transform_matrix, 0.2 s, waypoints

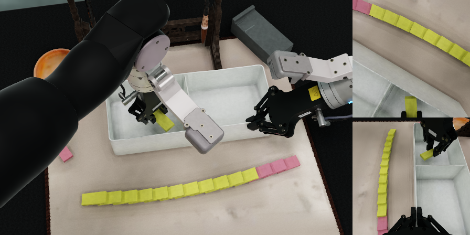R 490 -141 69, 0 76 -64, 100 0 0, 2. L 539 21 55, 4 -8 -100, -55 83 -9, 19. Camera 161 35 804, 44 -6 -90, -13 -99 0
right matrix: -0.005 1.000 -0.001 0.490 0.645 0.004 0.764 -0.141 0.764 0.003 -0.645 0.069; gripper: 0.002
left matrix: -0.832 -0.554 0.037 0.539 -0.555 0.828 -0.082 0.021 0.015 -0.089 -0.996 0.055; gripper: 0.019

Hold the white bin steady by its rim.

right matrix: -0.004 1.000 -0.002 0.490 0.645 0.004 0.764 -0.141 0.764 0.002 -0.645 0.069; gripper: 0.000
left matrix: -0.845 -0.533 0.036 0.538 -0.534 0.841 -0.083 0.020 0.014 -0.089 -0.996 0.041; gripper: 0.006
